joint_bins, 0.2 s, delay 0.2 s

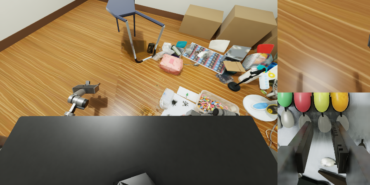R joints 84 -80 -71 -96 11 93 15, 280 -434 22, 0 0 -100, -54 -84 0, 18. L joints -79 -88 104 -101 17 43 -21, 601 392 116, 76 0 -65, 0 -100 -1, 92. Torso joints 11. Base. Camera 144 -1 833, 46 -1 -89, 0 -100 1

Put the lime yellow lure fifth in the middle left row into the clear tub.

133 130 128 132 128 128 127 49 128 128 128 128 128 128 128 255 128 128 128 128
